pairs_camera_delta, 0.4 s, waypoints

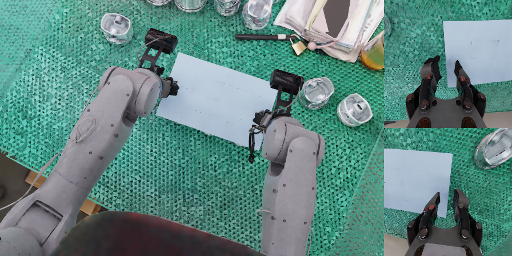R 191 -27 1019, 0 -26 97, 96 27 7, 31. L -63 -114 1034, 23 -18 96, 93 33 -16, 31. Camera 1075, 0 -19 -98

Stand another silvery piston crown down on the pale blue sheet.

R: position x=+79 y=+0 z=-22 rotation rx=+3.3 ry=+4.2 rz=+2.9 grip=+56 | L: position x=-70 y=-64 z=-8 rotation rx=+6.6 ry=-0.4 rz=-1.5 grip=+55
